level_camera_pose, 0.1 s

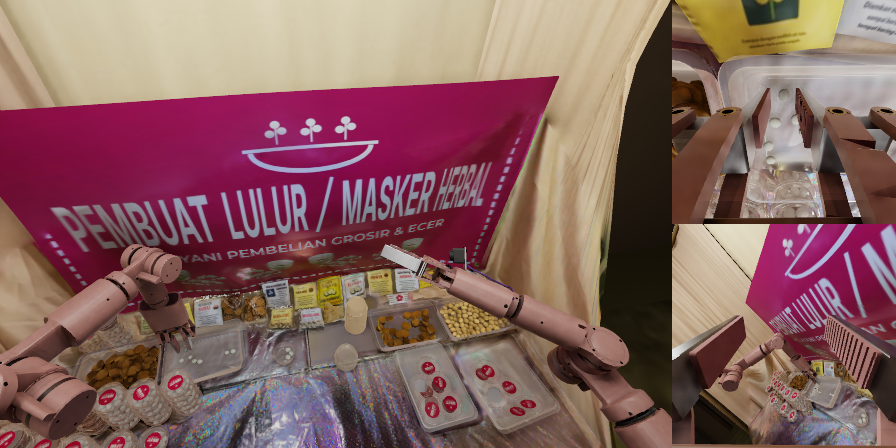R 91 379 392, -88 -13 46, 28 65 71, 68. L -408 795 458, -1 100 -1, 95 1 30, 23. Base. Camera 833, 0 63 77, 100 0 0
R523595348412487546528565571068 L398699364499600499595501530023 B500500500

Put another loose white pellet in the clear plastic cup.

R523595348412487546528565571069 L398699365500600500596500529023
